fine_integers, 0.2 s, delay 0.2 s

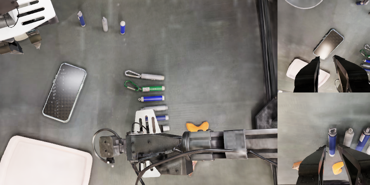R -17 -102 16, 3 -33 -94, 100 8 0, 19. L 168 183 201, 0 2 -100, 37 -93 -2, 25. Camera -3 1 701, 16 -7 -98, 0 -100 7
-1711,-10231,1571,19477,21119,-3294,1870,16780,18300,20093,-30634,-5940,-57,2537

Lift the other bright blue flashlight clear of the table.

-483,-9980,6186,21484,22512,-337,1856,16756,18270,20093,-30639,-5914,-58,2612
